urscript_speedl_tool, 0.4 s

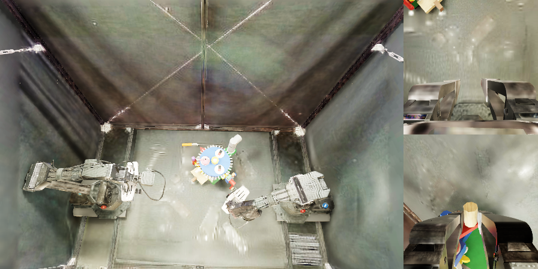R 173 1173 259, 14 82 55, -66 49 -57, 16. L -251 974 232, 29 96 -1, -2 -1 -100, 27. Camera 1250, 1 90 44, 100 -1 0

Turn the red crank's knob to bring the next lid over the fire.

speedl(in_tool([0.004, -0.079, 0.008, -0.01, 0.00, 0.00]), a=5) # right
rq_move(255) # right
speedl(in_tool([0.000, 0.000, 0.000, 0.00, 0.00, 0.00]), a=5) # left
rq_move(136) # left
